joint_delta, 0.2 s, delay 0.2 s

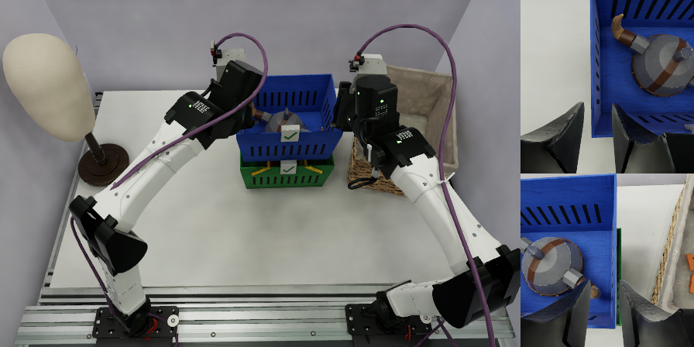R joints 21 78 80 -26 15 12, 402 -189 321, 92 8 -39, 5 -99 -9, 26. L joints -42 105 120 -57 -31 -30, 391 52 316, 83 -3 -56, 1 -100 6, 25. Camera -162 3 941, 53 0 -85, -1 -100 0

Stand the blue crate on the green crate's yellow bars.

R507484504472516515501 L495496496488485484501
